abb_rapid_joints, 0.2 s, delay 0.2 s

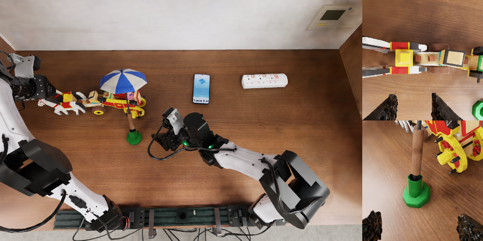R joints 41 94 42 23 -21 10, 289 90 122, 37 81 -45, 78 -53 -32, 62. L joints 34 114 118 -75 20 24, 398 453 233, 45 -10 -89, 8 -99 15, 32. Camera 14 29 860, 39 -2 -92, -2 -100 1
T_ROB_R: MoveAbsJ [41.3,93.9,41.9,23.0,-21.4,9.7], vmax, fine, tool0;
T_ROB_R: g_MoveTo 61.7;
T_ROB_L: MoveAbsJ [33.5,113.7,118.2,-74.8,20.0,24.0], vmax, fine, tool0;
T_ROB_L: g_MoveTo 31.9;

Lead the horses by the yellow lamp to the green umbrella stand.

T_ROB_R: MoveAbsJ [41.6,93.5,41.0,23.2,-22.3,8.5], vmax, fine, tool0;
T_ROB_R: g_MoveTo 62.1;
T_ROB_L: MoveAbsJ [33.6,111.4,116.6,-75.0,19.8,24.3], vmax, fine, tool0;
T_ROB_L: g_MoveTo 32.3;
